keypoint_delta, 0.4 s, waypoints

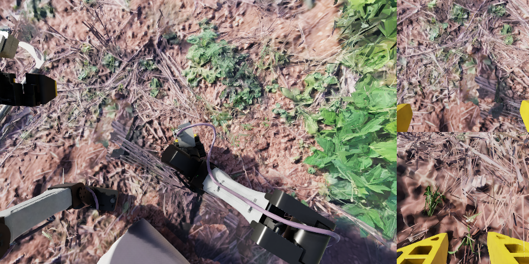R -44 721 114, -18 73 66, 96 -2 28, 34. L -382 421 194, 8 89 44, 99 -2 -15, 94. Camera 762, 0 98 19, 100 0 0

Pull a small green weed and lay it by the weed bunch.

R507424481496498501505499502
